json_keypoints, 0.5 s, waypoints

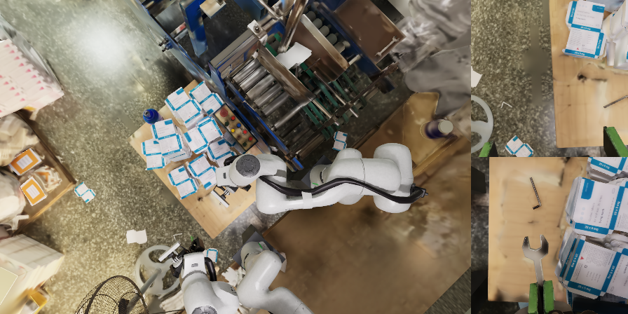R 367 64 430, -2 19 -98, 100 9 0, 6. L 342 387 475, 46 1 -89, -3 -100 -3, 88. Camera 380 50 1466, 5 -6 -100, -74 -68 0
{"right": {"points": [369.4, 41.4, 548.1, 354.3, 63.1, 430.3, 380.3, 65.6, 430.3]}, "left": {"points": [287.2, 385.5, 581.6, 340.8, 333.5, 473.3, 343.8, 441.0, 476.7]}}

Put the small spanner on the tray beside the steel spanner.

{"right": {"points": [347.4, -149.0, 607.9, 350.4, -123.2, 490.4, 367.8, -133.1, 490.3]}}
